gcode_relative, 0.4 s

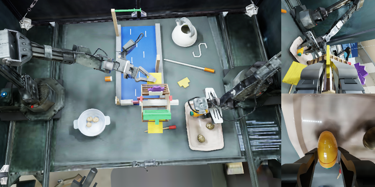R -108 -236 23, -5 46 -89, -100 -10 1, 32. L -16 -30 219, -31 -95 -8, -28 1 96, 6. Camera -316 27 970, 32 -1 -95, -6 -100 -1

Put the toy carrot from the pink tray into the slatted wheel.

T1 G91 G1 X-0.8 Y10.2 Z80.5 A0.1 B-1.1 C-1.4 S20.7
T2 G91 G1 X0.0 Y0.0 Z0.0 A0.0 B0.0 C0.0 S0.0
